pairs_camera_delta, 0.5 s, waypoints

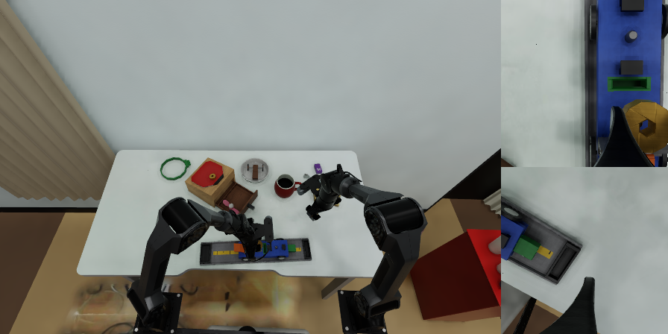R 253 159 976, 2 55 83, 81 -50 31, 74. L 29 284 991, 37 52 77, 3 82 -56, 36. Camera 1065, -1 -57 -82

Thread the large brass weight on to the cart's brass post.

R: position x=+0 y=+0 z=+0 grip=+1 | L: position x=-2 y=+11 z=+16 rotation rx=-0.1 ry=-0.3 rz=-0.1 grip=-36
